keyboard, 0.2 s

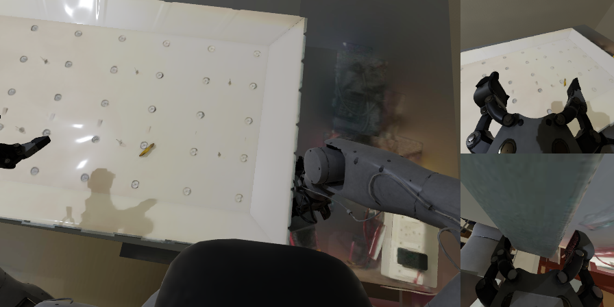R 195 847 61, -10 92 -38, 97 18 18, 113. L -403 545 223, 48 27 83, 87 -2 -50, 121. Camera 879, 0 96 27, 100 0 0

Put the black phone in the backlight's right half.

R> a3 f3 j2 z7
